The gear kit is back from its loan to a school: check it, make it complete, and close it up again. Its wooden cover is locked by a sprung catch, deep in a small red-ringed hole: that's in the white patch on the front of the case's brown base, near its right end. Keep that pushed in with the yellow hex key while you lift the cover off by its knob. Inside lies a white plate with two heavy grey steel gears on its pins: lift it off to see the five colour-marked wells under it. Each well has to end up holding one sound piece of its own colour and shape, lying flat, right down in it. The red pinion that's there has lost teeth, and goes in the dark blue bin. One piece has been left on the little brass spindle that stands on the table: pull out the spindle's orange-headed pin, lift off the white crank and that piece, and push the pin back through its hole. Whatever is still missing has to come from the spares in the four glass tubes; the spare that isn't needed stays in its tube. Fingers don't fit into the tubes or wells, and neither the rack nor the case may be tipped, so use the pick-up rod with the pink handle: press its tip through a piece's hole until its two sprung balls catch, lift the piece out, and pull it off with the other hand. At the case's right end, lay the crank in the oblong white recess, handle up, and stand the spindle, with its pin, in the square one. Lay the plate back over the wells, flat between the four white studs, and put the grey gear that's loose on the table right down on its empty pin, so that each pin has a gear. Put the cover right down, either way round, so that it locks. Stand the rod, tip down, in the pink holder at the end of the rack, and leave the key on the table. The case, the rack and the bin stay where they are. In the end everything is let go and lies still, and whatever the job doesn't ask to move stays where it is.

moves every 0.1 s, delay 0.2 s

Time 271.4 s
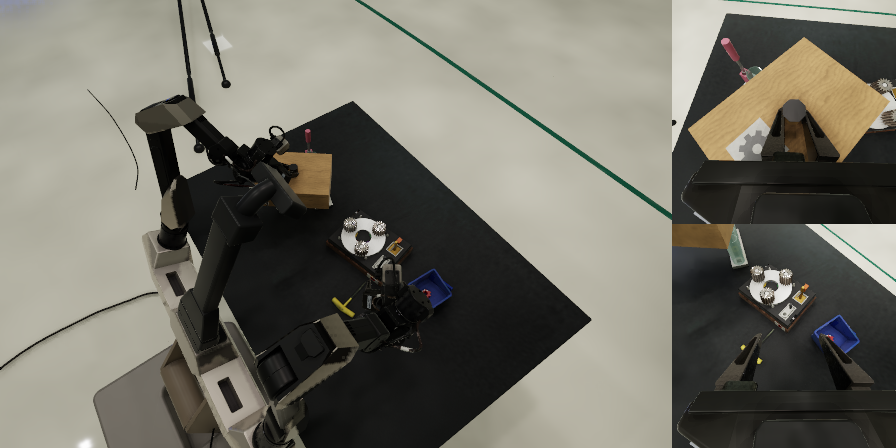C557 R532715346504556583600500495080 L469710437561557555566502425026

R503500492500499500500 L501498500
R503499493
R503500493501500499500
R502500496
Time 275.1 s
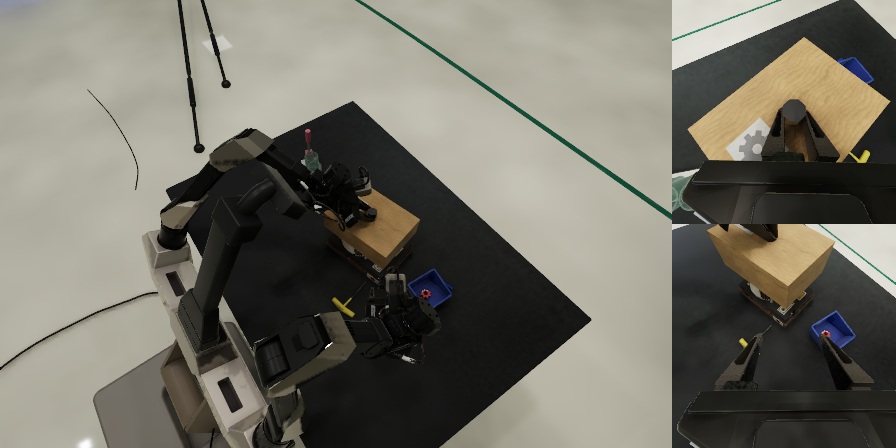C557 R533715341503555584600499497080 L528716398582557505506500400026

L501501498
hold
hold
hold
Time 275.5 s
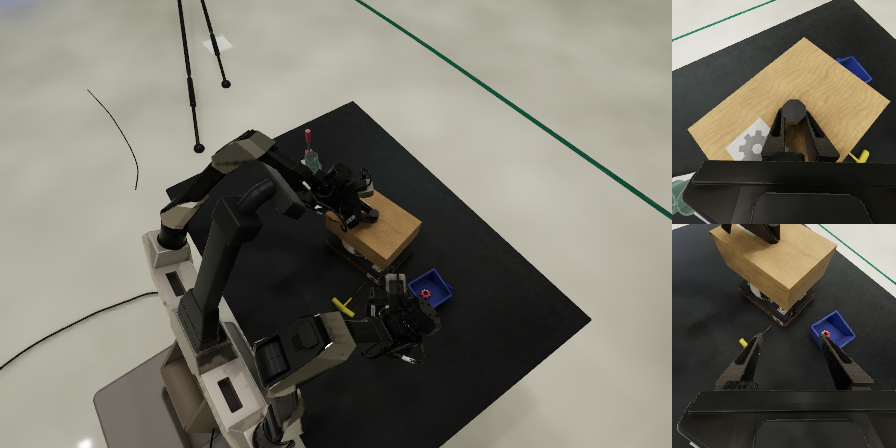C557 R533715341503555584600499497080 L528716397582557504504501400026

L498508500500499500490
L498515502500498500490
L498521502
L498521502
L499518502
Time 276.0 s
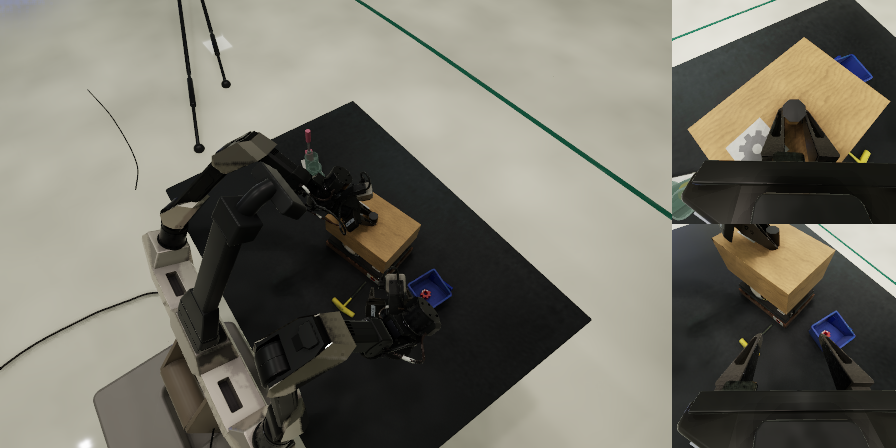C557 R533715341503555584600499497080 L528719396582557504504500400026

L500511502
L500509502
L500508502
L500510502
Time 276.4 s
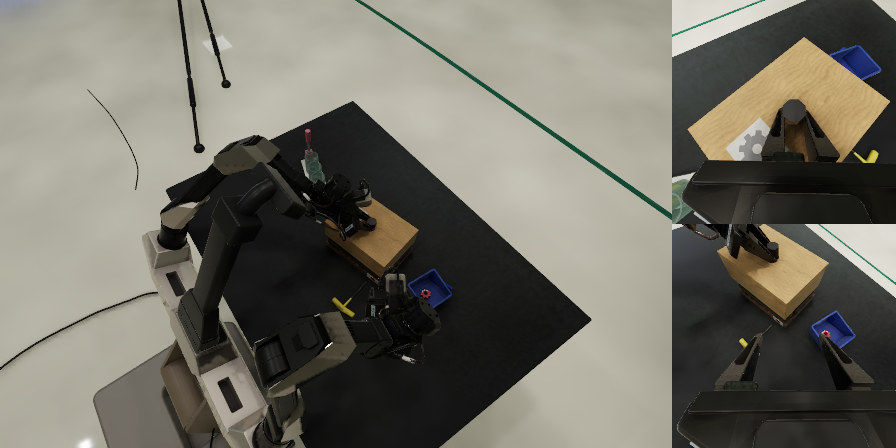C557 R533715341503555584600499497080 L528724396582558504505500400026

L500511502
L500510503
L500510503
L500507502
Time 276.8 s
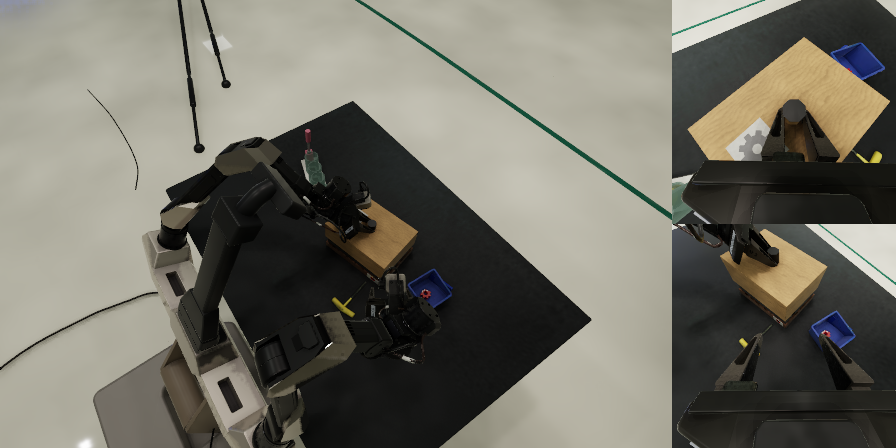C557 R533715341503555584600499497080 L528727396582557504505500400026

L500504502
L500502502
L500501503
L500501502
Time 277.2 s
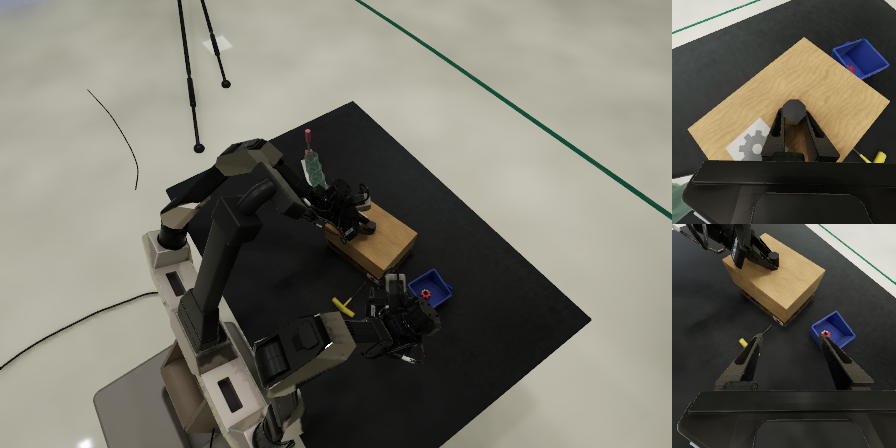C557 R533715341503555584600499497080 L528729396582558504505500400026

L500501503
L500501502
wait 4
L501500501
L502500501
L502503501
L501508500
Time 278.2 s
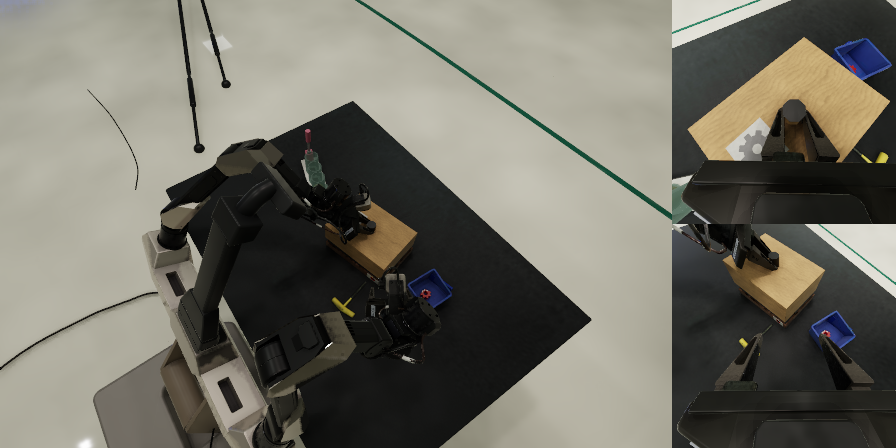C557 R533715341503555584600499497080 L528730396582557504505500400026

L500511500
L499513500
L499511499
L500511499
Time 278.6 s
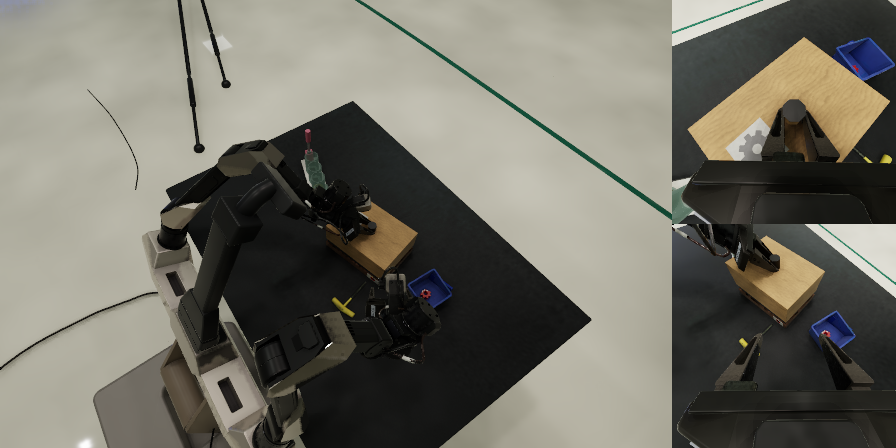C557 R533715341503555584600499497080 L528732397582557504505500400026

L500509500
L499509500
L499509500
L500509501
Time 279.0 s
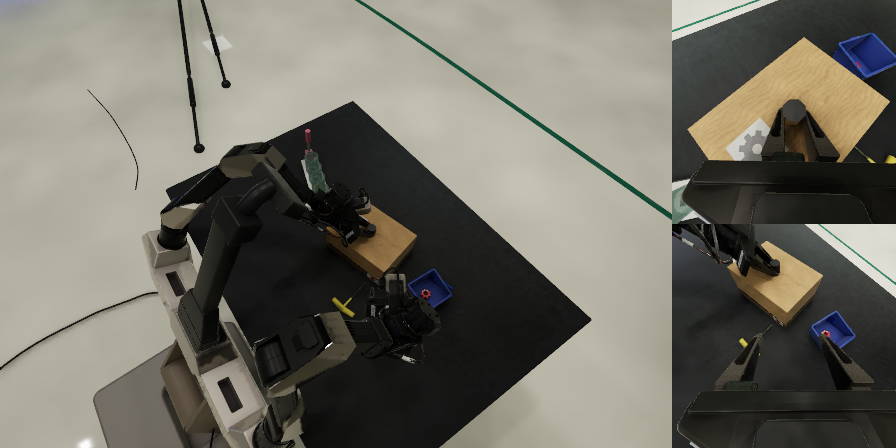C557 R533715341503555584600499497080 L528734396582557504505500400026

L499509500
L498509500
L498509500
L498507501
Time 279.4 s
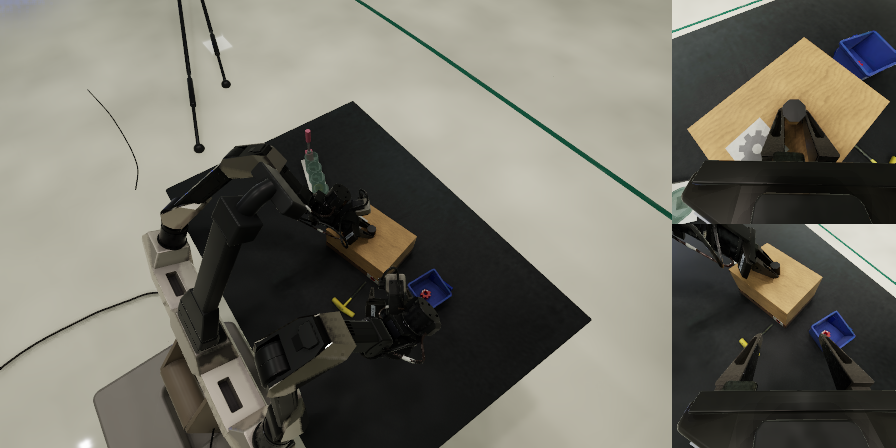C557 R533715341503555584600499497080 L528736397582556504505500400026

L498506501
L499506501
L498507501
L498507501
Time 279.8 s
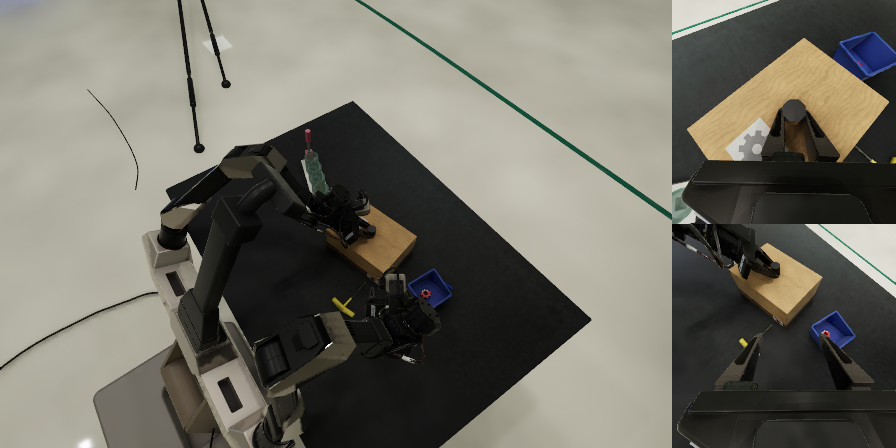C557 R533715341503555584600499497080 L528736396583556504505500400026

L499505501
L499504501
L499504501
L499503501
L499503501
L499503501
L499503501
L499503501
L499503501
L500502501
L499503501
L499502501
L500503501
L500503501
L500496501
L501489501
L502487500500500499490
L503484500499499498490
L503486500
L503487499
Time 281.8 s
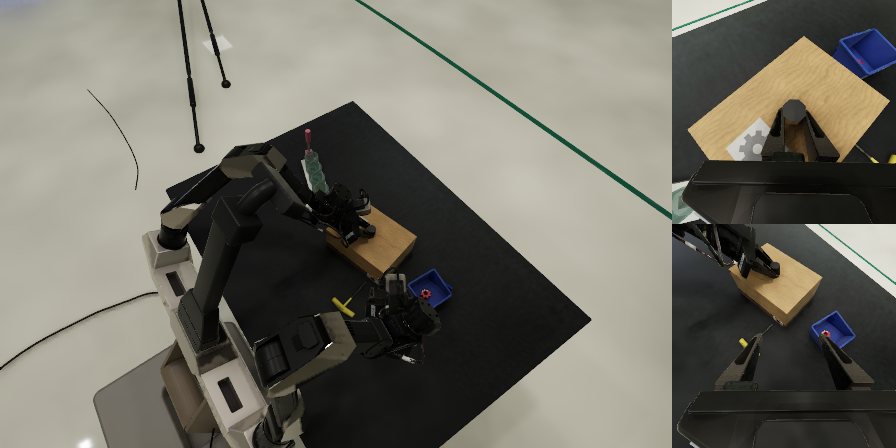C557 R533715341503555584600499497080 L528736397582558504505500400026

L503487499
L503487499500499497490
L503487499500499497490
L503487499499499497490
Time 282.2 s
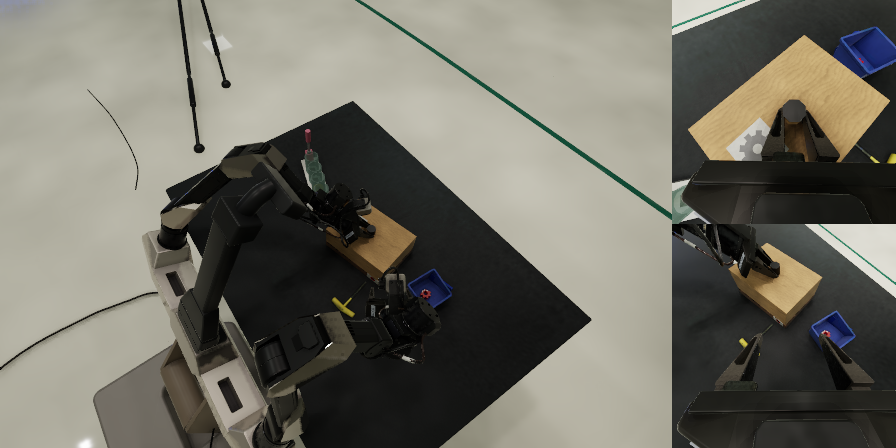C557 R533715341503555584600499497080 L528736397581559504504500400026

L502488499499499497490
L502489499500500497490
L502489499
L502490500
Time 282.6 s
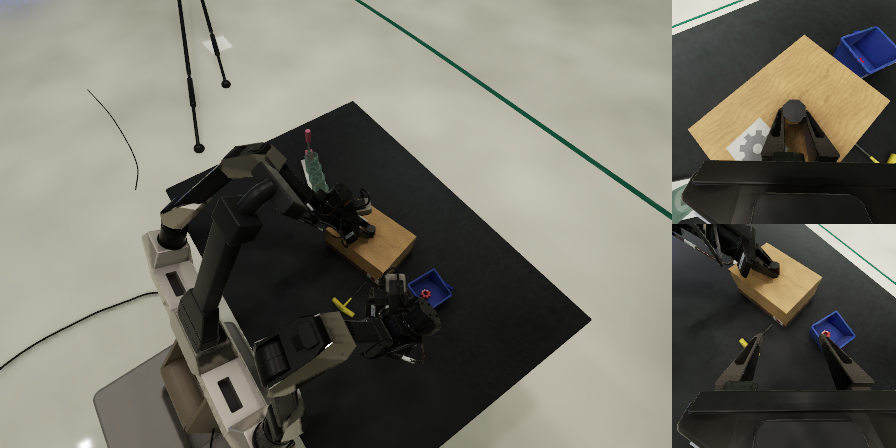C557 R533715341503555584600499497080 L528736397581559504505500400026

L502491502
L502491502
L502492501
L502492502
L502492502
L502493501
L502493502
L502493501
L502494501
L502494501
L502494501
L502494501
L502495501
L502495501
L502495501
L502495501
L502496501
L501496501
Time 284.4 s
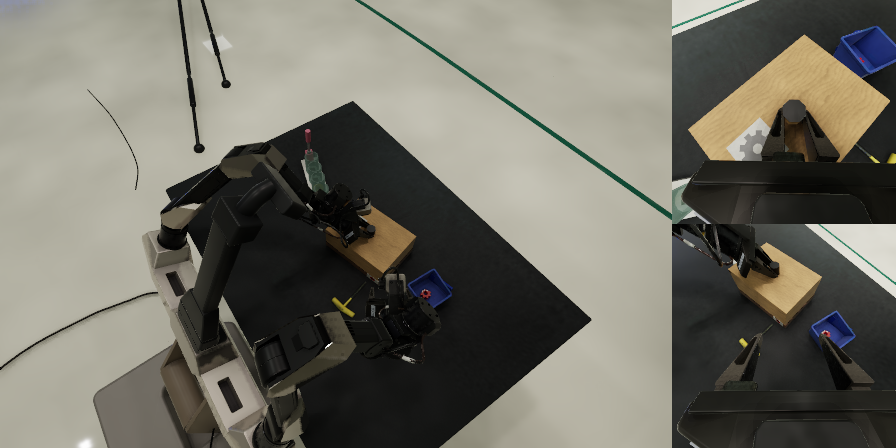C557 R533715341503555584600499497080 L528736397581559504505500400026

L501496501
L501496501
L501496501
L501496501
L501496501
L501497500
L501497500
L501497500
L502497500
L501497500
L501497500
L501497500
L501497500
L501498500
L500505500
L499513501
L499512500500500501525
L499512500500500502525
L495519498501501505520
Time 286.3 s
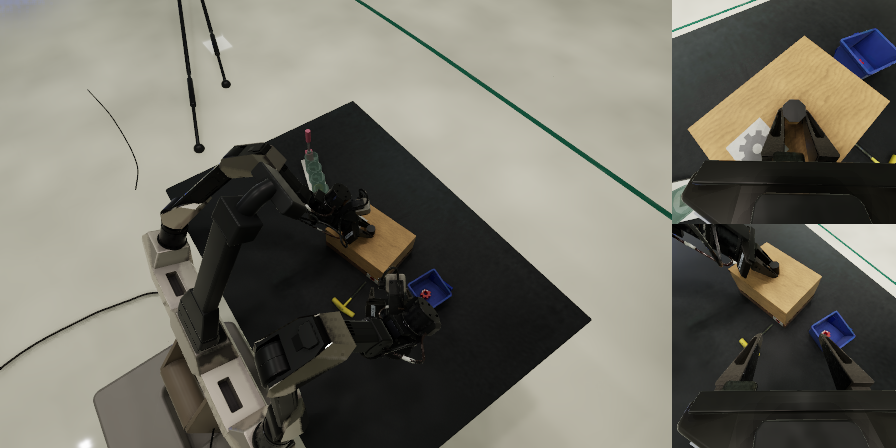C557 R533715341503555584600499497080 L529734397583556505506500400028

L483564486504506519500
L481586478505508524500
L481584479504508523500
L484567483503506518500
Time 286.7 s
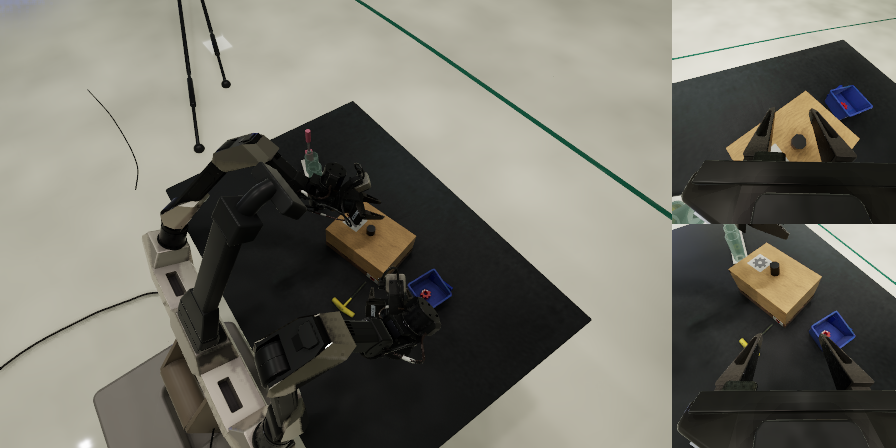C557 R533715341503555584600499497080 L533717402591541508511495401050

L489543489502504512500
L494524495501502507500
L497511499501501503500
L498505500
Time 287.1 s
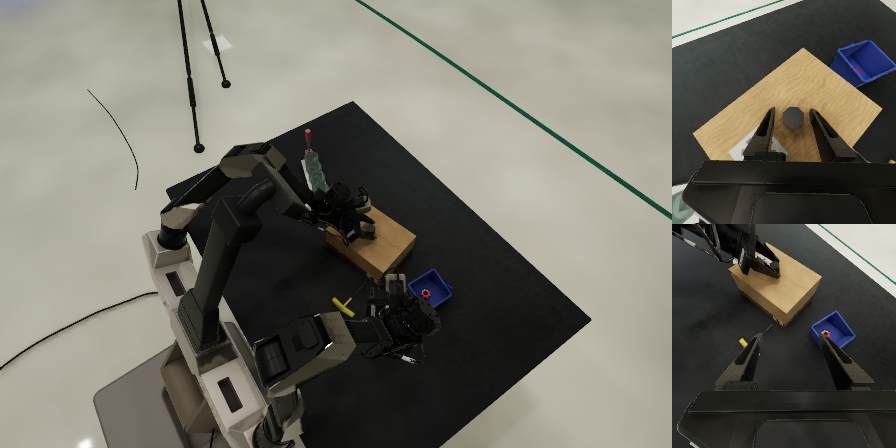C557 R533715341503555584600499497080 L529734397583555505506500400050

L499486499499500501500
L500466499
L487465501
L473473501499499496500
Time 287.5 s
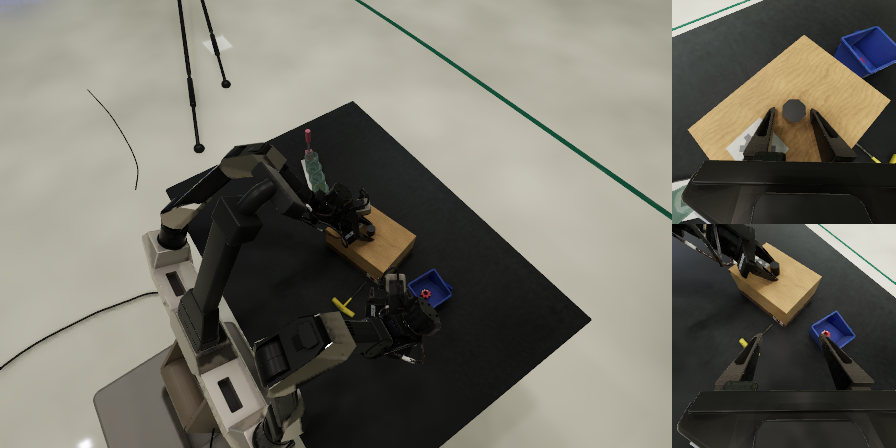C557 R533715341503555584600499497080 L528735397581559504505501400050

L462487502
L472492500
L473491500
L469488501
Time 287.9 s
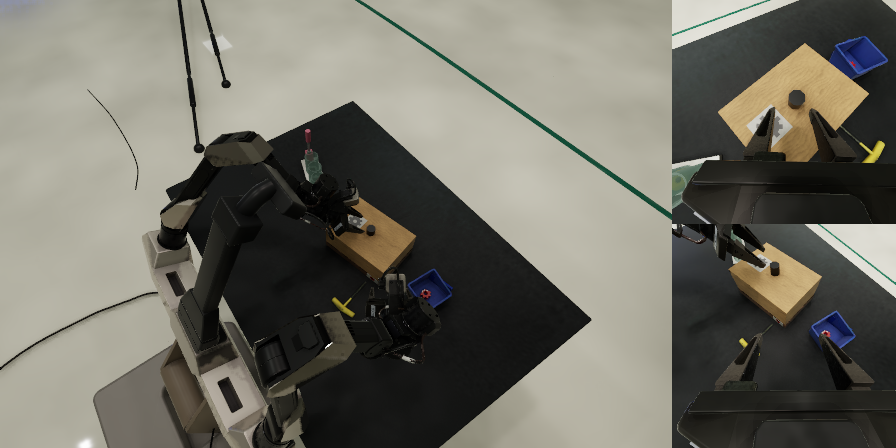C557 R533715341503555584600499497080 L519727398582557505506501400050

L464488501
L474488501
L478490501
L480491501
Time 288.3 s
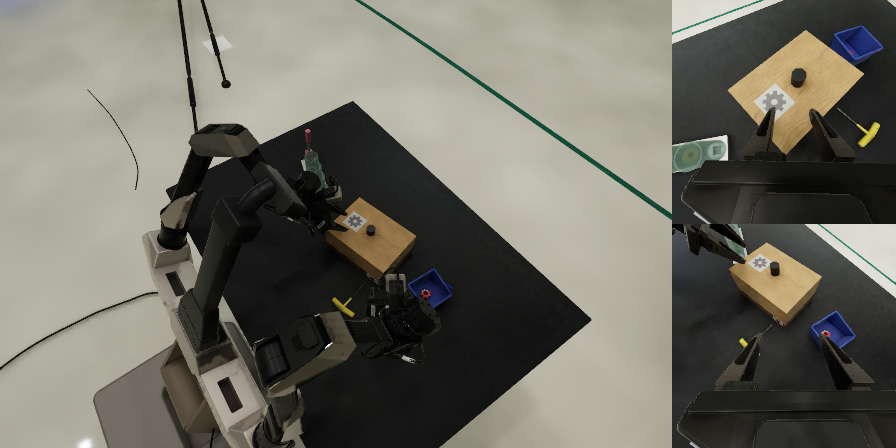C557 R533715341503555584600499497080 L507724399582557505506501400050

L481493500
L485493500
L488494500
L490495499
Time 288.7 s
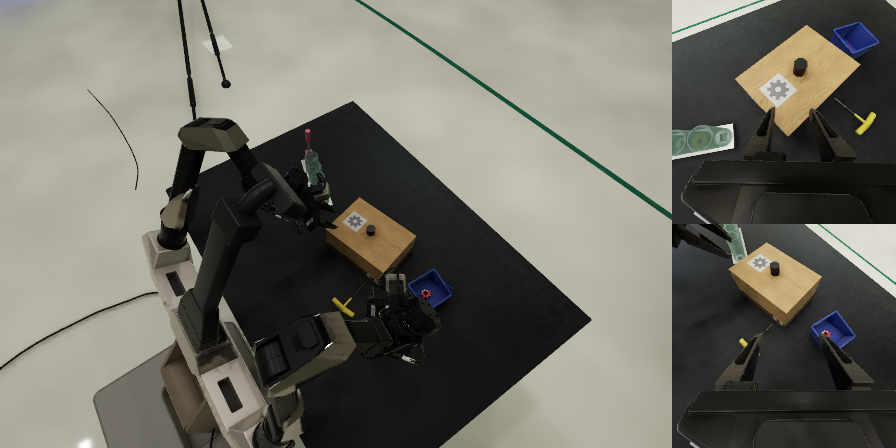C557 R533715341503555584600499497080 L500722400582557505506501400050

L491495499
L494496499
L495496499
L494496499
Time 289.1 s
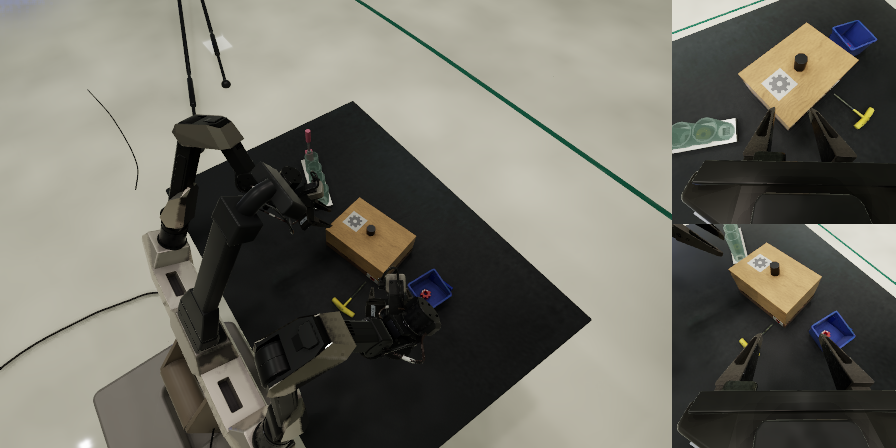C557 R533715341503555584600499497080 L496721400582557505506500400050

L492496499
L494496499
L497497499
L499498498
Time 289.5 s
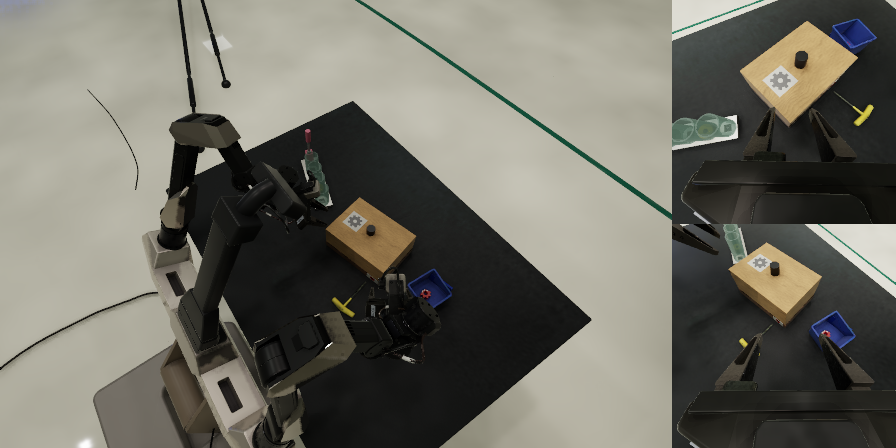C557 R533715341503555584600499497080 L494721401582557505506500400050

L500498498
L500498498
L500498498
hold
hold
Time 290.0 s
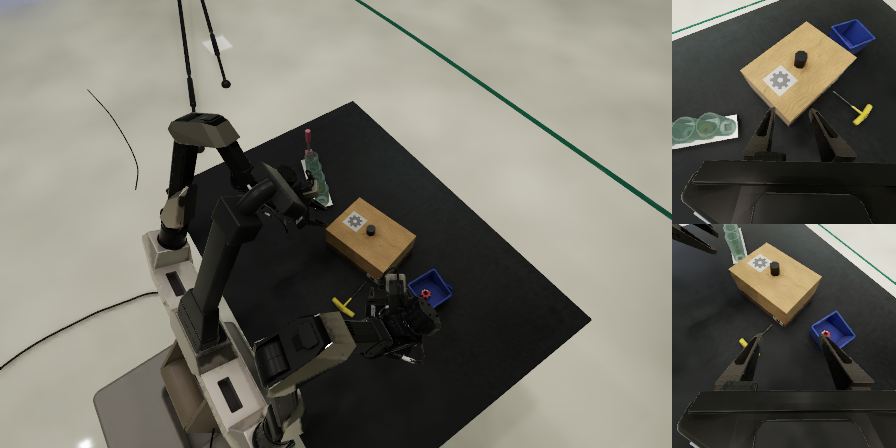C557 R533715341503555584600499497080 L494720400582556505506500400050

hold
hold
hold
hold
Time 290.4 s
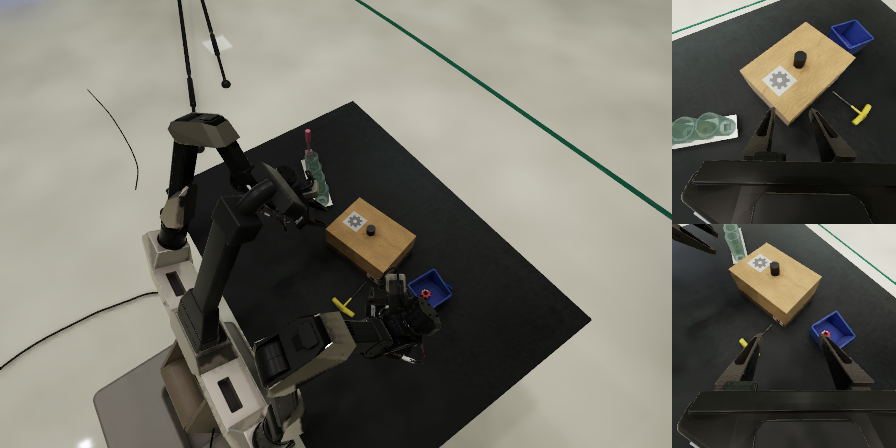C557 R533715341503555584600499497080 L493720400582556505506500400050

hold
hold
hold
hold
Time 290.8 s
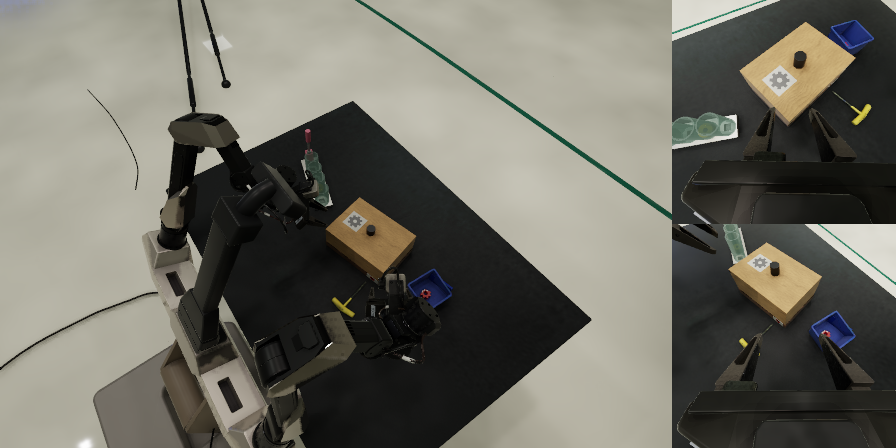C557 R533715341503555584600499497080 L493720400582556505506500400050

hold
hold
hold
hold
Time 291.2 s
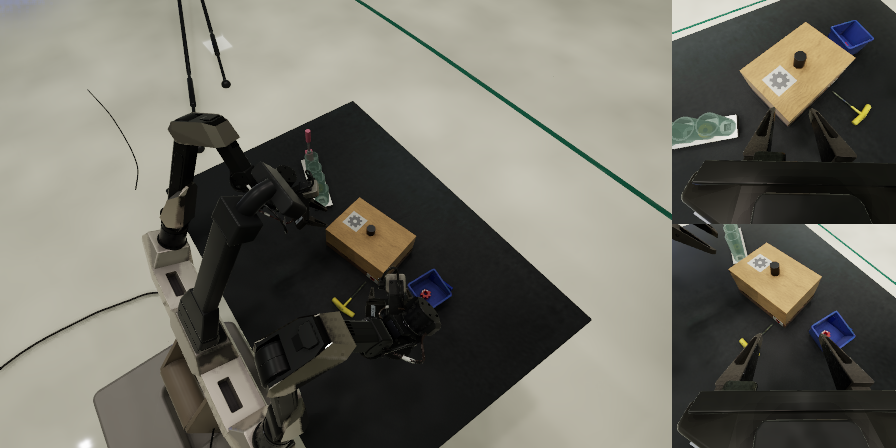C557 R533715341503555584600499497080 L493720400582556505506500400050

done
